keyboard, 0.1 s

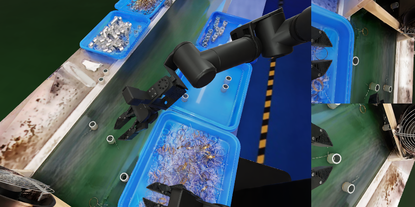R -128 550 219, -69 64 -33, -43 0 90, 39. L -17 555 22, -73 63 26, 34 1 94, 27. Camera 596, 0 85 52, 100 0 0

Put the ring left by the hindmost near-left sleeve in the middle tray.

L> x10
